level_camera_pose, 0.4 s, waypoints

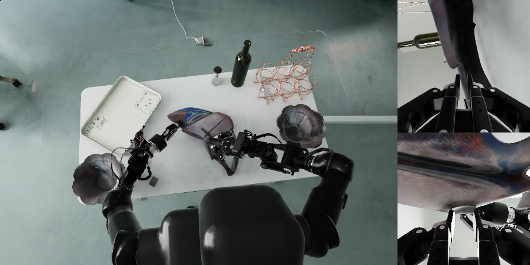R 42 1050 298, -80 49 35, -40 -1 -91, 27. L -104 1091 397, 66 19 73, -23 97 -5, 14. Camera 1166, -1 95 31, 100 1 0
R511762324420549535460499409027 L474773349566519573477597495014

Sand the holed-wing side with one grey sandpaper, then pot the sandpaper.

R509763323423552536462507408000 L474775348566522572475597494000
